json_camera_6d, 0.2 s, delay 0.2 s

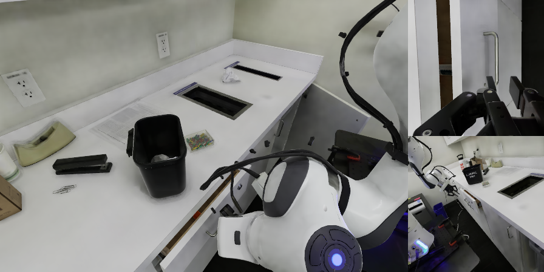R 74 244 534, -20 32 93, 66 75 -11, 24. Camera 502, -1 -76 -65
{"arm": {"position": [0.074, 0.244, 0.534], "rotation": [0.729, -0.585, 0.357, 0.655, 0.747, -0.114], "gripper": 0.024}}

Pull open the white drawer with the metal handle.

{"arm": {"position": [0.069, 0.277, 0.573], "rotation": [0.727, -0.587, 0.356, 0.646, 0.761, -0.064], "gripper": 0.024}}
